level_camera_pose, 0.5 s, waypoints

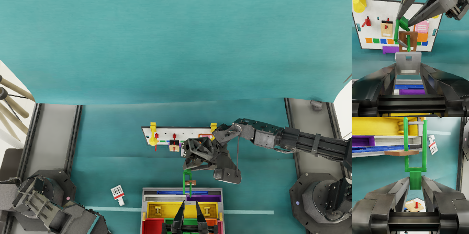R 23 828 222, -59 75 -30, -80 -60 4, 15. L 24 857 118, 6 19 98, 99 -10 -5, 30. Camera 1031, -2 91 42, 100 2 0
R506707306441575470420440504015 L506714280506519598599490495030

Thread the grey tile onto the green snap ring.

R506707306441575470420440504000 L506714283504519598599490498019
